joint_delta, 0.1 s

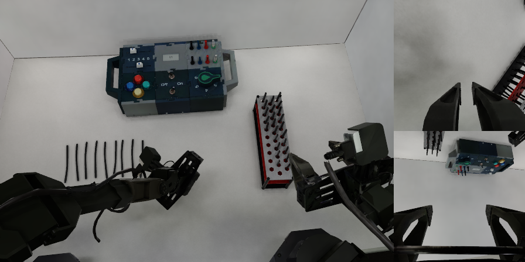R joints 31 -72 46 -17 63 21, 168 -247 386, 79 22 -57, -23 97 6, 71. L joints -53 18 41 -41 -3 -55, 253 -41 65, 35 -42 -84, 56 -62 55, 13. Camera -31 -39 931, 43 -2 -90, -9 -100 -2

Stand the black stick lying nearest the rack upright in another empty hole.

L507484557390435704501
